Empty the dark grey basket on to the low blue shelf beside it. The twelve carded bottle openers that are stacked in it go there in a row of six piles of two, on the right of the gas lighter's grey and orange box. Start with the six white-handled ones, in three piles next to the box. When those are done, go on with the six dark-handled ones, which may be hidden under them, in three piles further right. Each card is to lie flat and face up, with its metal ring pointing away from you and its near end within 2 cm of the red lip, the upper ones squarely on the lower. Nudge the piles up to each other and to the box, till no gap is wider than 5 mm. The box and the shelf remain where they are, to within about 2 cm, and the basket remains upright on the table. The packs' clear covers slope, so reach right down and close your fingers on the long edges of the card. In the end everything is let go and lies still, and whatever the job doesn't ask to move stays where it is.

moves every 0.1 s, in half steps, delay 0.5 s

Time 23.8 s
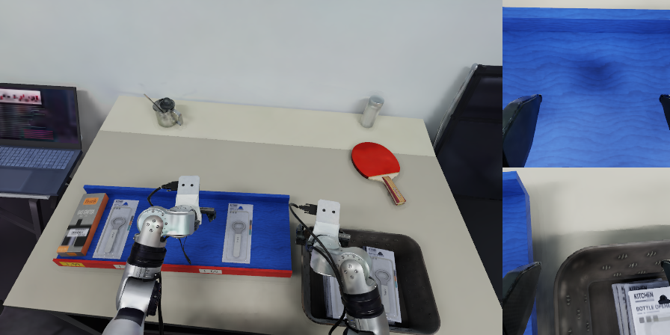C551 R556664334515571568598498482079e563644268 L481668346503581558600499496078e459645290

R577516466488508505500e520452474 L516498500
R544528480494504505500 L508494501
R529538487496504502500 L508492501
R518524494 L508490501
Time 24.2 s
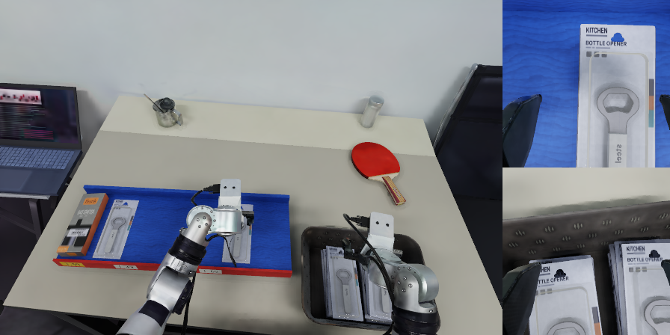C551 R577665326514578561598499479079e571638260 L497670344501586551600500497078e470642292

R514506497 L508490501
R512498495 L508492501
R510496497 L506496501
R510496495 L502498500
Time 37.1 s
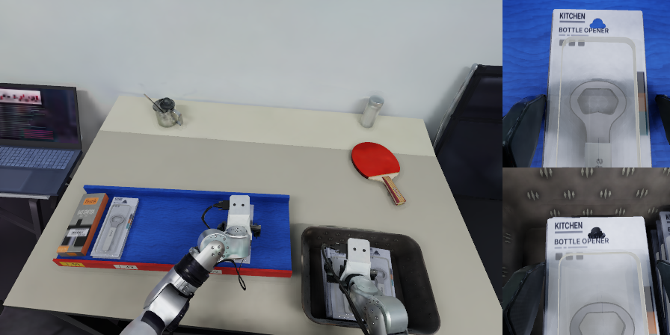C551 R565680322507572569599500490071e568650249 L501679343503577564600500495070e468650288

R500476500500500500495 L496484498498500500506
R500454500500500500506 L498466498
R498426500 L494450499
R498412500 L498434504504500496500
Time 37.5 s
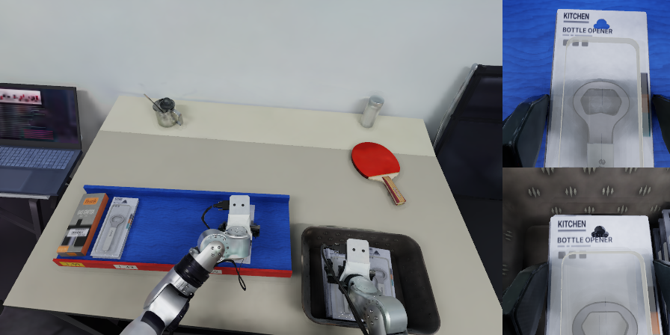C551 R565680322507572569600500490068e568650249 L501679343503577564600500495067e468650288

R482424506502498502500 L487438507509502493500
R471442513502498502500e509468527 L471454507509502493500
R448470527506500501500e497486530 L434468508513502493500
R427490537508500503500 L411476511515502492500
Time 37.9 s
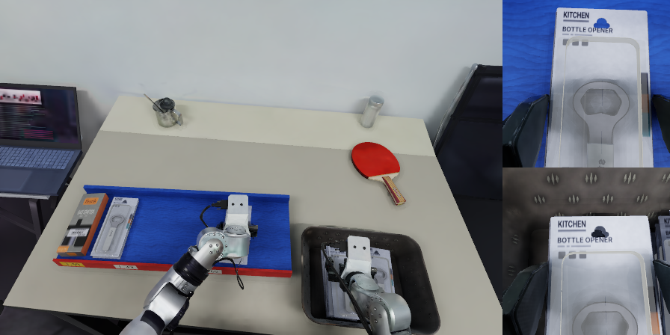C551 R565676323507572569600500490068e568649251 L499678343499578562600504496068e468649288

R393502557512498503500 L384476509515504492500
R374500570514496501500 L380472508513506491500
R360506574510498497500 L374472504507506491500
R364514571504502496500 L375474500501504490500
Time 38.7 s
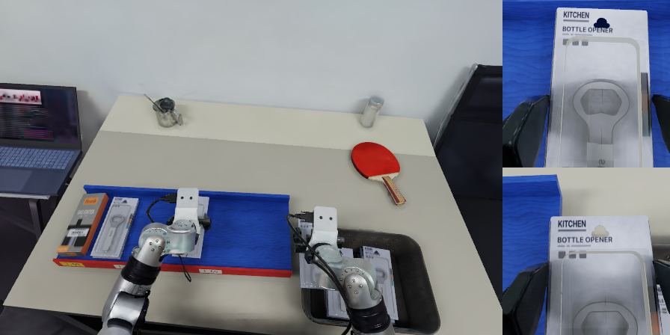C551 R541661336503564577600502495068e560647268 L468671344496574567600506499068e447650285

R426524529487502495500 L478488506501500494500
R450516523491502495500 L493486507503500494500
R477508514 L503484508506500495500e490486497
R489502507 L503482510506500495500e490486497
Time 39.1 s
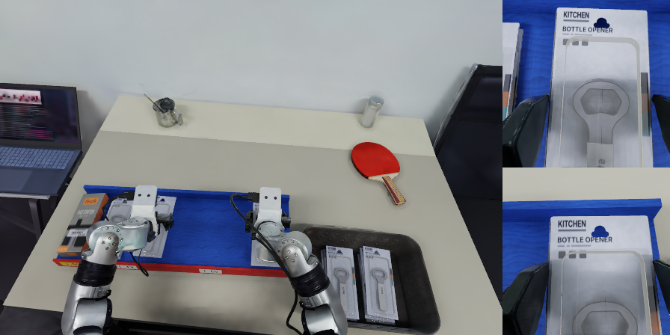C551 R514664347501566575600502497068e542646282 L447670342498577563600504498068e434645280

R494496503 L505484510506500495500
R490492503 L509484509505500493500
R490492503 L503484508506500495500
R492492501 L503488506
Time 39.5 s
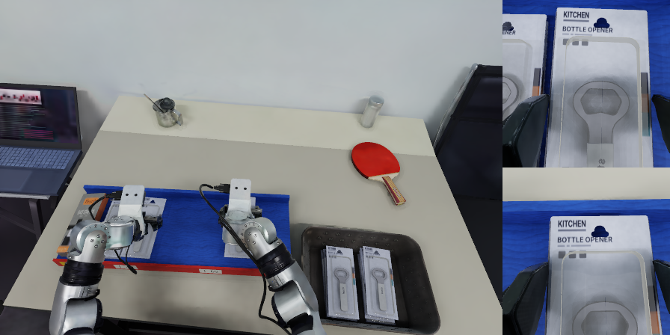C551 R501668352503572569600500496068e529640287 L442671342499579561600503497068e431643279

R494492501 L500492504
R494492501 L500496502
R496496500
hold
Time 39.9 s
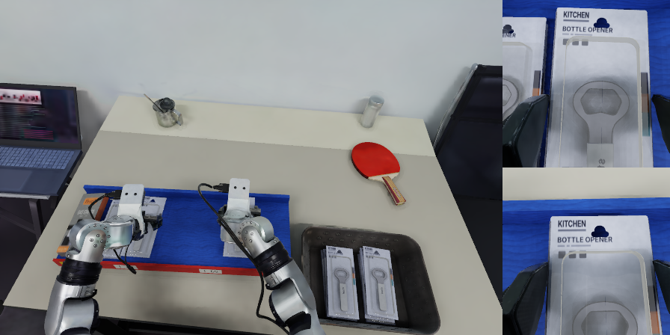C551 R501669352504572569600499495068e528640287 L442670342500579562600502497068e431641279

hold
hold
hold
R500518502 L500524502500498500500
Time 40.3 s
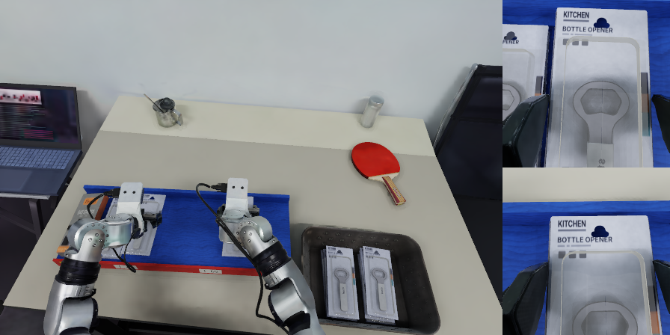C551 R500668352504572569600499496068e528639287 L442669343500578563600501498068e430641279

R500536502500504500500 L500546504
R502546502 L496554504
R506546501 L498550502
R508530501 L498532500
R506516499 L498516500
R504508498498500500514 L498506500500498502514
R504508498498500500506 L498506498500498502506
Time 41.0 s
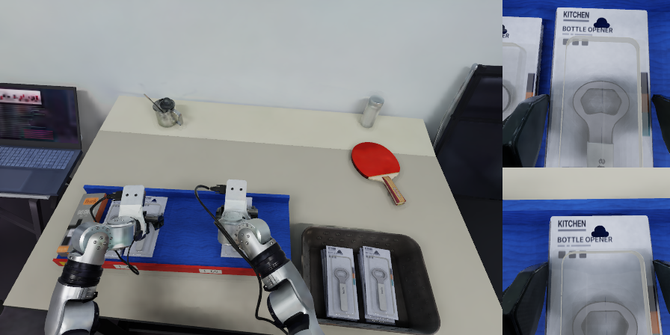C551 R499672352504571570600499495068e527641287 L443674343501578563600500498068e431643278

R504508498 L498506498
R504506498 L498506498
R502504500 L498504498
hold
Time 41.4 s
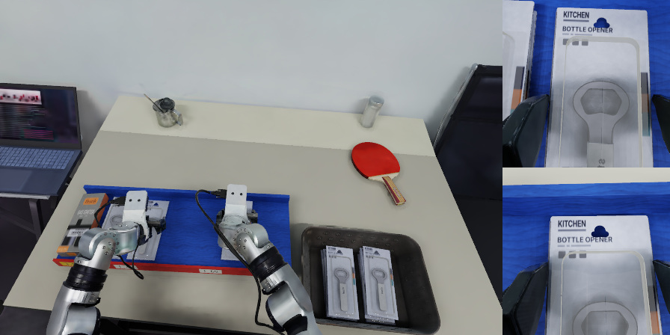C551 R500675353505571570600499494070e527642286 L443677344501577563600500498069e431645277

hold
R502480500 L500480500
R502458500 L500460500
R504436498 L508440499
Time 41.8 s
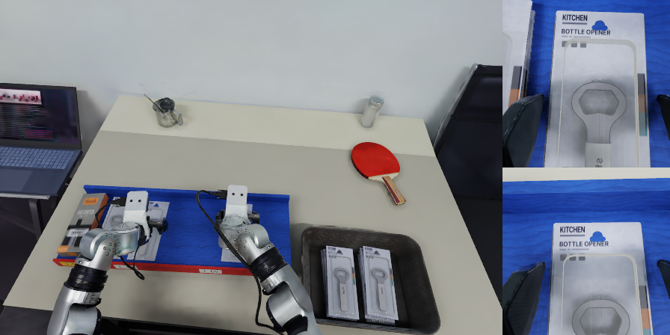C551 R500675353504571570600499494074e527642286 L443678344501577564600500498074e431645277

R506428495 L512432499
R527446485502500502500 L532446499504502498500
R546464477 L548464497506502497500
R579480464506502503500 L580482498512502499500
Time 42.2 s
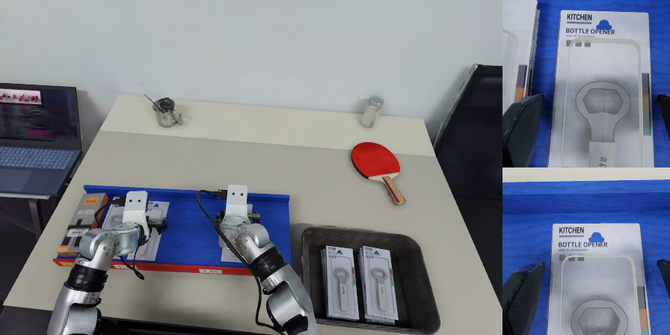C551 R501674353505571570600498494074e527641286 L442677344499577563600502499074e431645277

R598484454508502503500 L604486500516502498500
R621486444512502503505 L629494500516502498506
R629480441512502503505 L641502499510502501506
R637484439508502503500 L647508500502500502500
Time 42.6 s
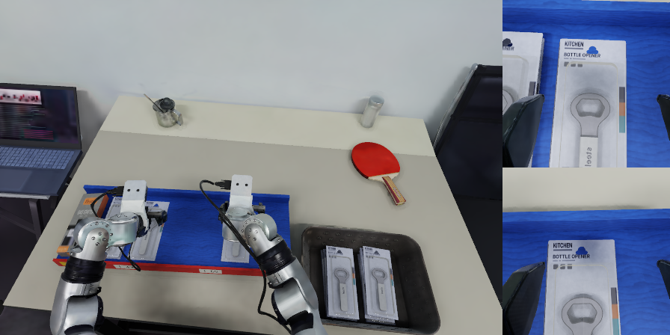C551 R505665352506571570600498493074e531640287 L445667344499576565600502499074e433643280

R635486439504502504500 L643514500494498505500
R637490439499502506500e581490422 L623524500486498505500
R639494440495504507500 L604528500485498508500
R643498442491506509500 L572524499487498507500
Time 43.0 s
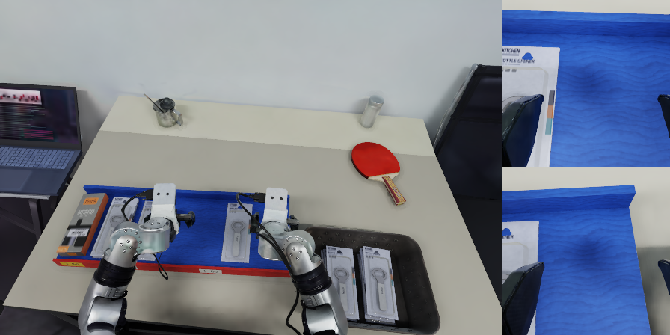C551 R526665343510569572599497489077e546647279 L465666344502571570600500498077e442648283

R649502439487508507500 L552518499490500505500
R634504447485508508500e550438437 L524510502496500504500
R616506453486508505500e541434448 L514502501
R587520467490508505500 L508498501
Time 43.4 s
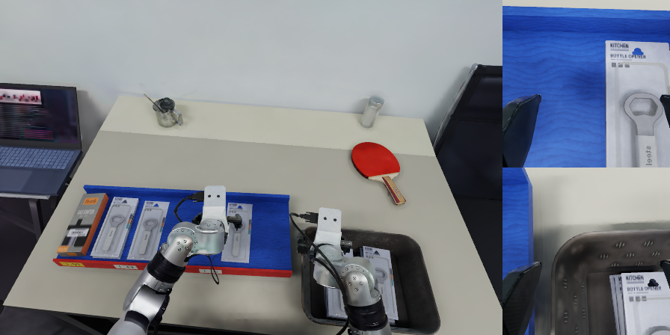C551 R553665331513569571599497485078e563647265 L491668344503574568600498497079e460649288

R568536475492506505500 L510494499
R547540485496506502500 L508494499
R533540491 L508494499
R518524496 L508496499
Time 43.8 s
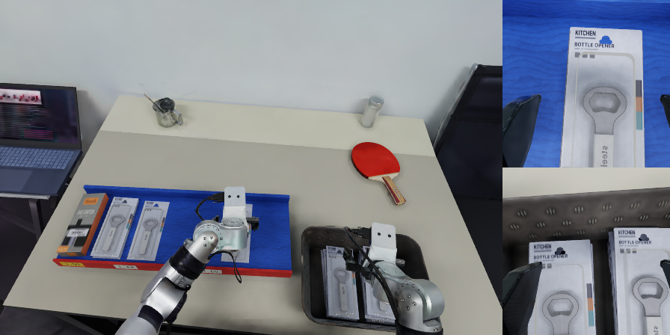C551 R577665321512576564599499483078e572640254 L499671343500578563600500499079e467646290

R512510497 L506496499
R512500497
R510500495
R510500495
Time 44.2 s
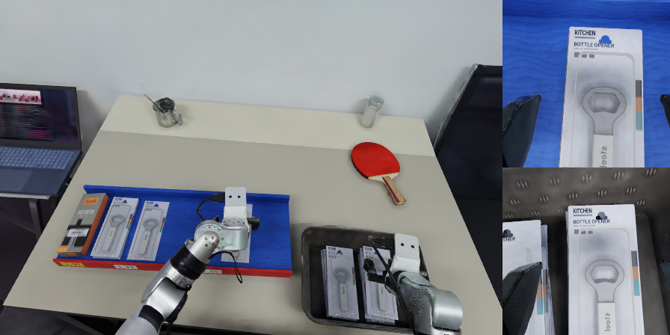C551 R586671317512579560598500481078e575635249 L499671343500578563600501499079e467646290

R510498497
R508494499
R508496499
R504496500
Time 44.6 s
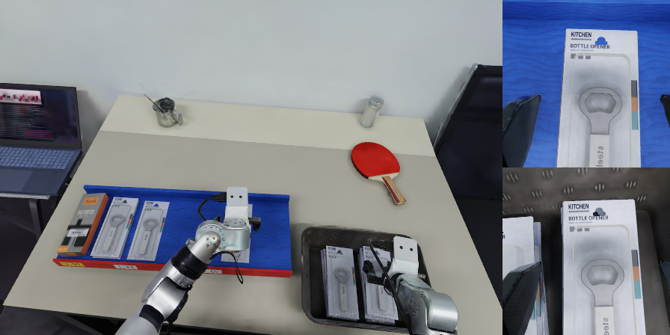C551 R587674317512579560598500481078e575636249 L500670343500577564600501498079e468646290

hold
hold
hold
hold
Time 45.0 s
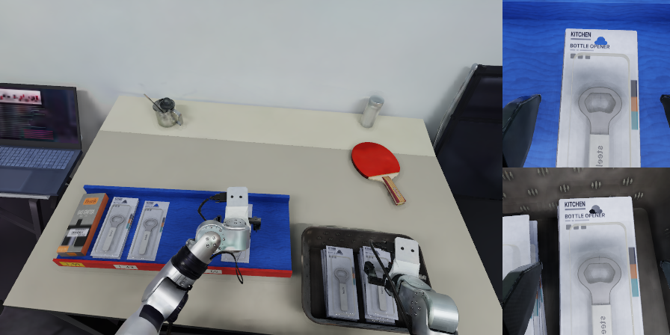C551 R588674317512579560598500480078e575636249 L500671343500577564600501498079e468646290

R498514504500498500500 L500522500500502500500
R497526510500496500500 L502544500500506500500
R499542510 L500552500
R497550508500496500500 L496550502
R499542506 L494532501
R498536502 L494518501
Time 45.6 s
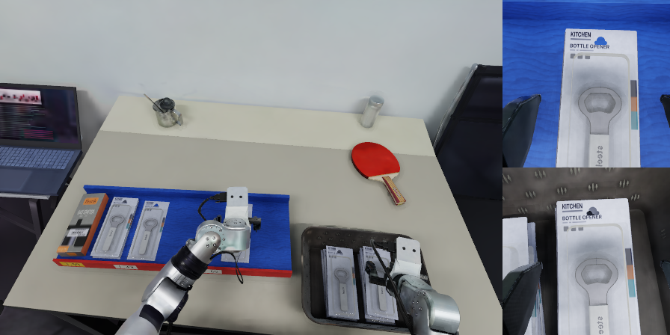C551 R588674317513579560598500479078e575637249 L500671343501577564600501497079e468646290

R498522500 L496508498
R496512500 L494508499
R496506500498498500495 L494508499498498502495
R496506500498498500495 L494508499498498500495
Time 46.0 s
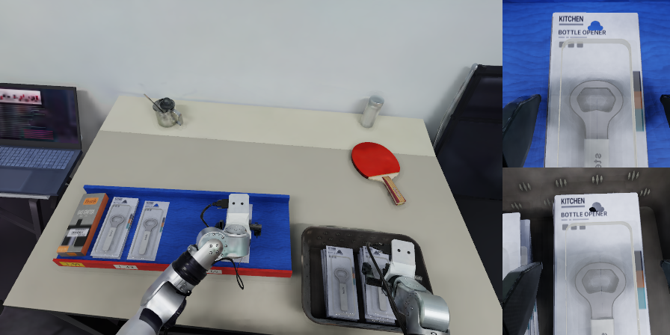C551 R588680318512578561598500481078e574639249 L501678343503577564600501495079e467649289

R496506500498498500491 L494508499498498502491
R496504500500498500491 L496506498498498502491
R496502502500500502491 L494506499498498502491
R498500502500500500491 L494506499498498502491
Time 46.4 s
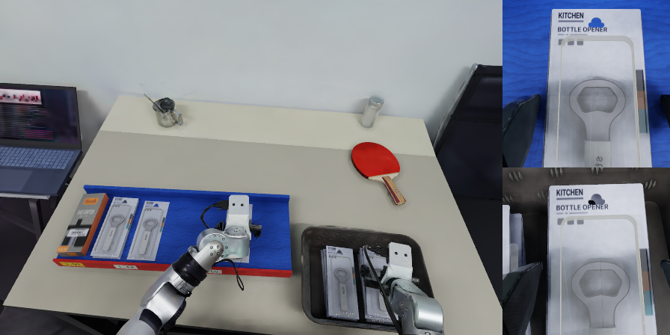C551 R588683318512578561598500481077e573640249 L501678343503577564600501495078e467649288

R498502500500500500495 L494506499498500502491
R498502498500500500495 L494506499498500502495
R498502500500500500495 L496504498498500502495
R498480500500500502506 L496486500498498502495
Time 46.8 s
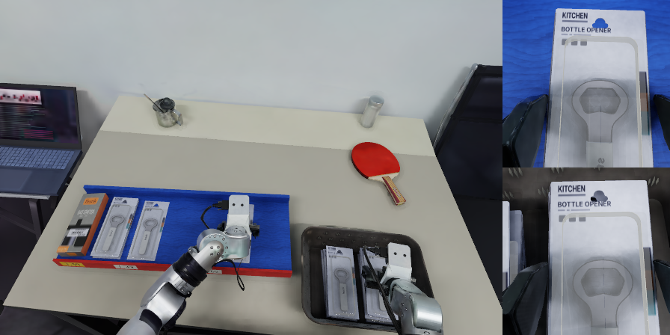C551 R588683318511579561598500482068e573640249 L501679344503576564600500495068e467649288

R498458500 L496466498498498502506
R500424500 L494450501
R498400504 L502434502503502494500
R488406505 L491438507507504489500
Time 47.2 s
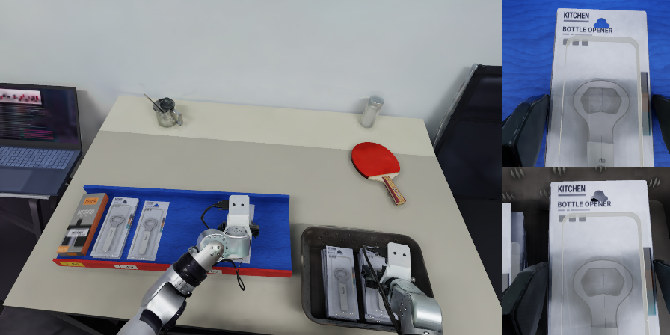C551 R588683318511579561598500482068e573640249 L501679344503576564600500495067e467649288

R479424508502498502500 L476452506507504491500
R461454516504496500500 L440466508509504491500
R450472525 L418474508509504491500
R416486544508496499500 L392474508511506491500
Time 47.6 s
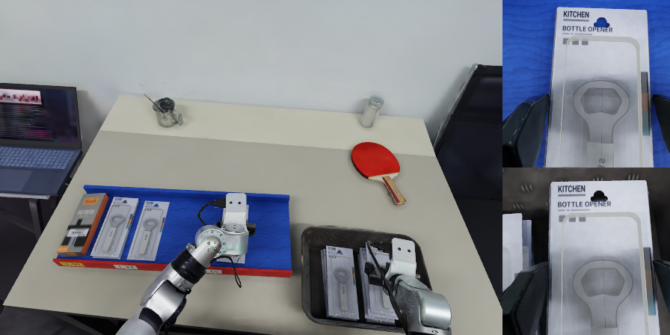C551 R588676318511579560598500482068e574637250 L497676343497579562600505497067e466648289

R393490557512494499500e473532549 L386472507511506489500
R369494563514492499500e463534556 L380474502507506489500e417492472
R362494568514494497500 L381474499503506490500e423482471
R346502565508492499500 L395474498503506490500
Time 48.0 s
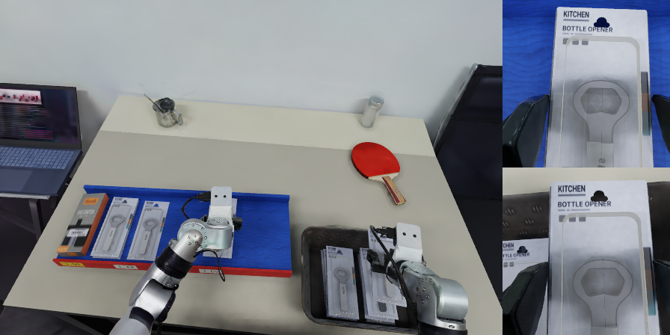C551 R582664322511578562599500483068e574634255 L483672344495578563600506500067e457648288

R353502556506494497500 L401478499501502492500
R350508545500494498500 L438482502501504492500
R351514536496496496500 L456484504503502494500
R352518528489496495500 L485486508505502493500
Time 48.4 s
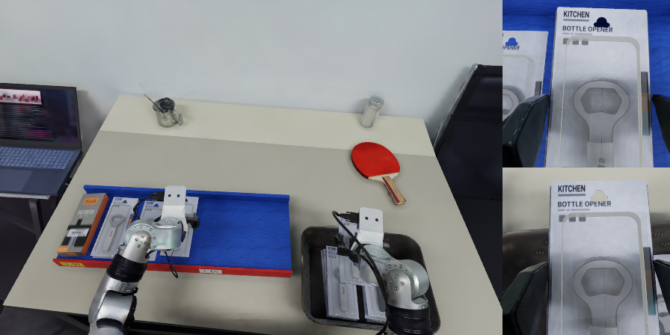C551 R565663331510573567599500486068e568640263 L461671344497577563600505499067e443648284

R355520522487498495500 L499484508505502493500e485484495
R373520516487498495500e395484536 L507482509505502493500e490484497
R389518513487498495500e406478527 L511484509505502493500
R425512511491500495500 L517484510507502493500
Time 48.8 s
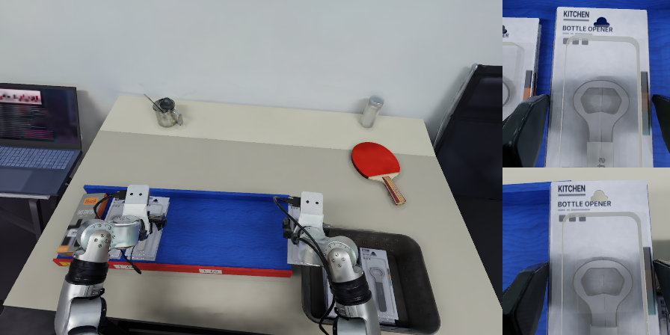C551 R532664342503572570600502493068e552644278 L443670342498579561600504498067e432643280

R449506511496500496500 L513480511507502493500
R472504505 L511482509508502495500
R484498504 L507488507506500497500
R490492503 L502492504
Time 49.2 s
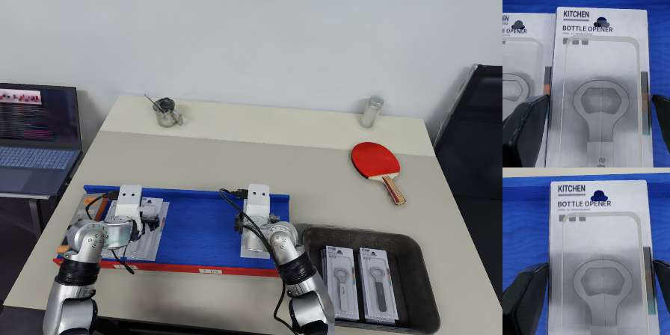C551 R509667345502577564600501496068e537644285 L440671342498580561600504498067e430641279

R488492501
R488490501
R488490501
R492490501
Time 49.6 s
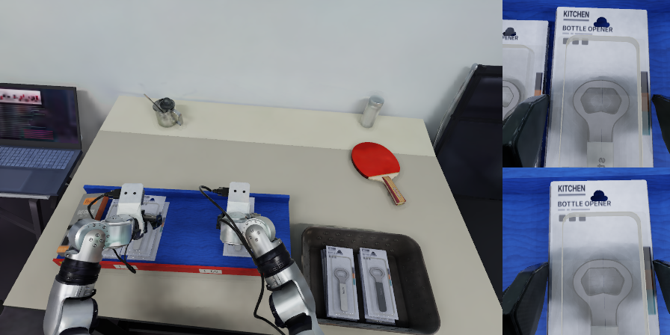C551 R501669346503579561600500495068e528641287 L442669343500578562600502498067e430641279

R494492501
R496496500
hold
hold
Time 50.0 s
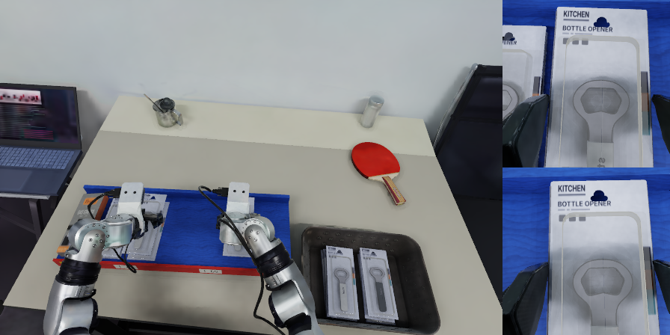C551 R501669346503579561600500495068e528641287 L443668343501577563600501498067e430641279

hold
R500518500500502500500 L498518502
R502536498500504500500 L498536504500498500500
R502544498 L496542502
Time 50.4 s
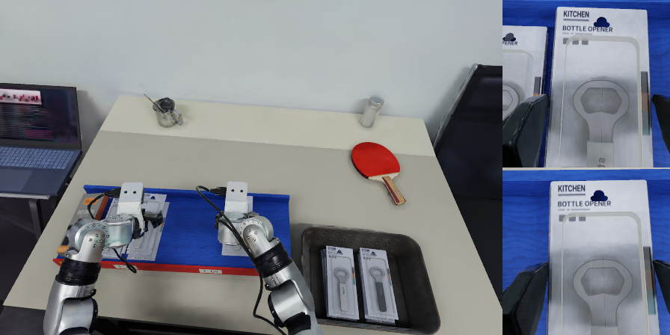C551 R500668346503579562600499496068e528640287 L443668343500577564600501498067e430641279

R504542500 L498540500
R502526500 L498522502
R504516500 L498510502
R504510500498502498514 L498504500498500502514
R504508498498502500506 L498504498498500502506
R502506498 L498504498
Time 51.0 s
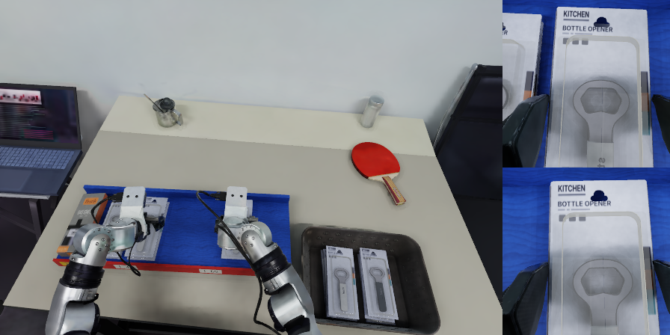C551 R500673346504578562600500495068e528643286 L443674343500577563600500499067e431643278

R502506500 L498504498
R502504500 L500504498
R502504500
R502504498
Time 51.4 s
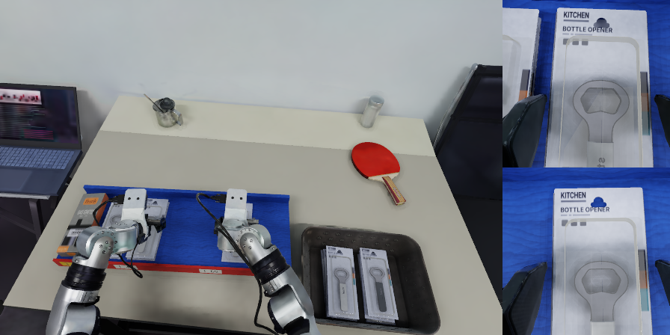C551 R500675346504578562600499494074e528643285 L443675344500577564600501499073e431644277

R502484498 L500482500
R502462500 L500464500
R502440500 L508448499
R506430499 L514442501502500498500
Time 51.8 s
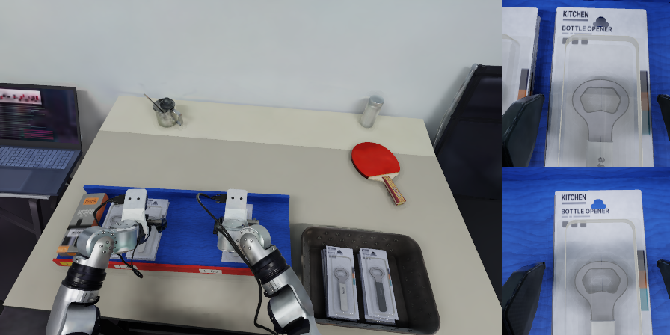C551 R500675346504578562600500494074e528643285 L443675343500577563600501499074e431644277

R526444496506500501500 L536458501506500497500
R544458494508500501500 L554476501508502495500
R571474489516498500500 L587486504514502497504
R591482487520498500500 L607488508518500498500
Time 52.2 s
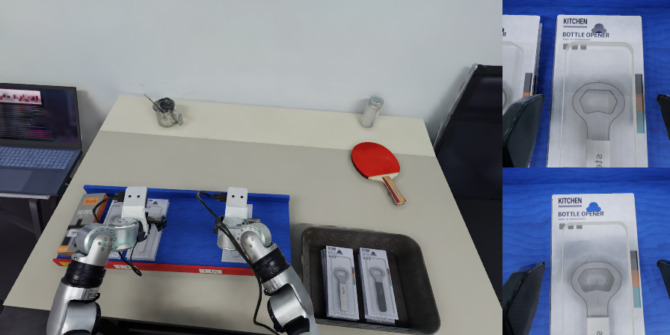C551 R500672346505578562600498493074e528643286 L443672344499577563600502498074e431643279

R616486477522498500506 L631494505516500498505
R628484470524496502506 L637500505512500501500
R628488453518496502500 L639510501500498502500
R625488442512496503500e589516421 L636518497492498505500
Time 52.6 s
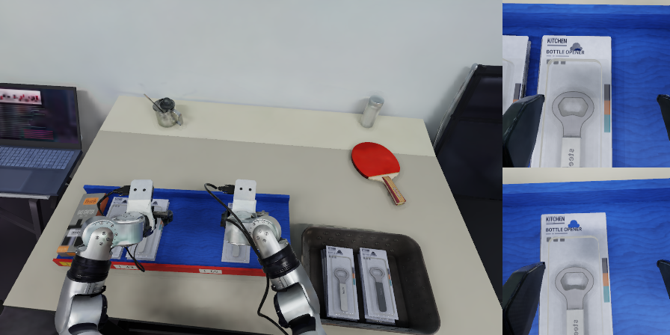C551 R507664346506576564600498492074e533642286 L450666344499575566600502499074e435643282

R614490429503496506500 L614524493486498505500
R613494423498496504500 L596526493484498506500
R594496431496498504500 L566522496488496505500
R577496442496498504500 L550518495490498503500
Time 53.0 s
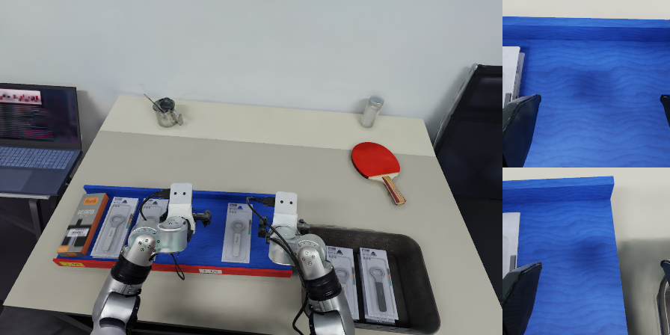C551 R531665341509570571599497490079e549648277 L474666345503570571600499497079e448649286

R558508456e536482436 L524510498
R551524465498500502500e528486439 L512502499
R534532483 L506498499
R518530496 L508494499
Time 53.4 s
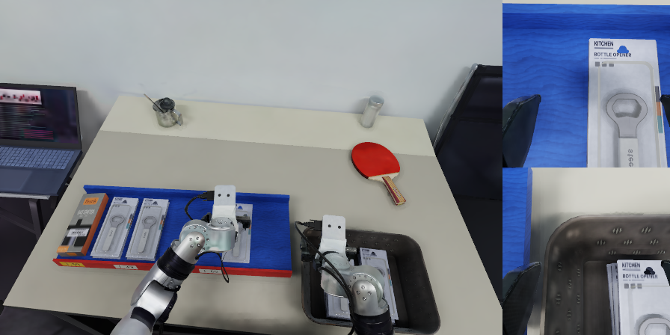C551 R553666328509570571599498490079e563650262 L495669344502576565600500496079e463647290

R514516501 L506494499
R510506499 L508496499
R506500499 L506496499
R506500497 L504496500
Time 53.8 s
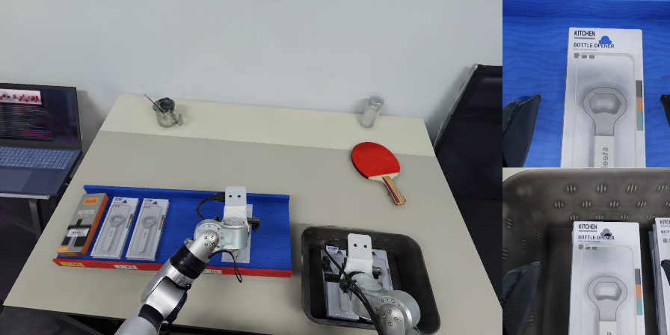C551 R562670319505573568600501491079e569648251 L499671343500578562600501498079e467646290

R506500497
R506500497
R506498497
R506498497
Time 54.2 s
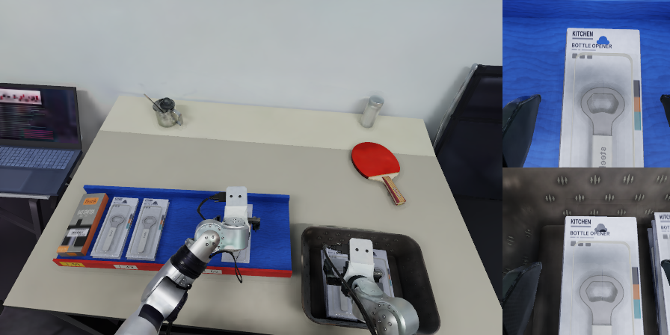C551 R564673319506572569600501491079e569649249 L499671343501578563600501498079e467646290

R504498500
hold
hold
hold
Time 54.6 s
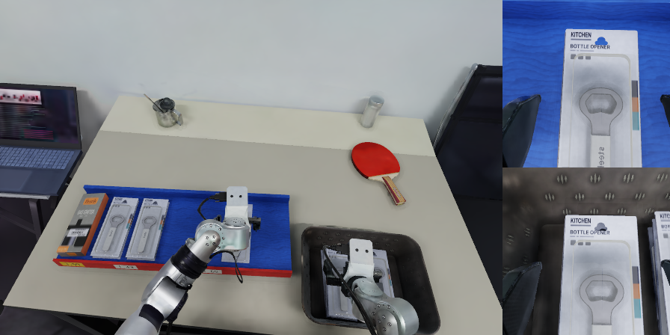C551 R564674319506572569600501491079e569649248 L500671343501578563600501497079e468646290

R500512504500502500500 L502522500
R499526510500504500500 L502544498500502500500
R499542510500506500500 L500554498
R499552506 L496552500
R500544502 L494532503
R500538502 L494518501
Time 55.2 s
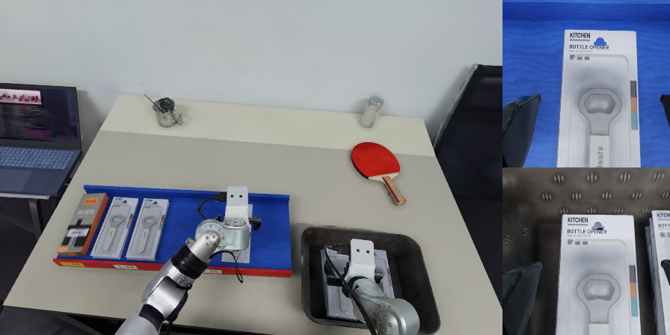C551 R564673319506572569600500490079e569649248 L500671343501577563600501497079e468646290

R498524500 L496510498
R498514498 L496510498
R496508498498500500495 L496510498498500502495
R496508498498500500495 L496510498498500502495
